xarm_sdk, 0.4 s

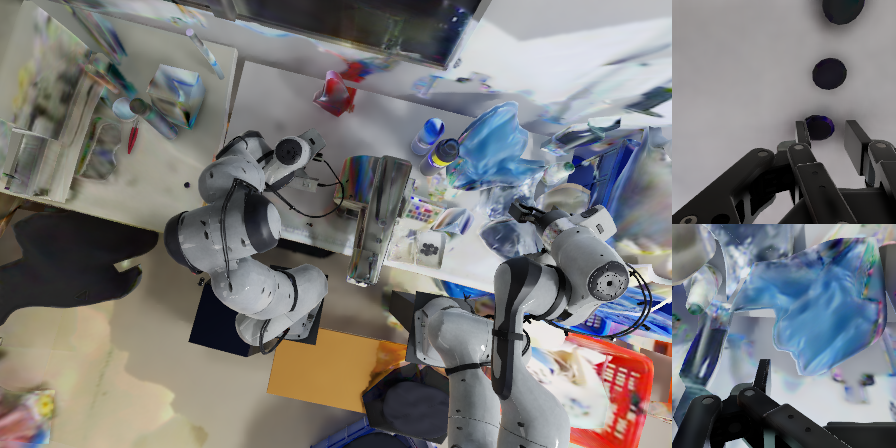R 351 -313 359, 49 0 -87, 0 100 0, 88. L 463 305 -18, 23 0 -97, 0 100 0, 30. Camera 145 144 1326, 8 1 -100, 18 -98 0
right.set_servo_cartesian([350.7, -312.8, 359.0, 179.7, 29.4, 179.9])
right.set_gripper_position(850)
left.set_servo_cartesian([462.5, 304.6, -18.5, 180.0, 13.3, 179.9])
left.set_gripper_position(294)

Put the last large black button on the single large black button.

left.set_servo_cartesian([463.1, 304.1, -10.4, 180.0, 13.4, 179.9])
left.set_gripper_position(285)
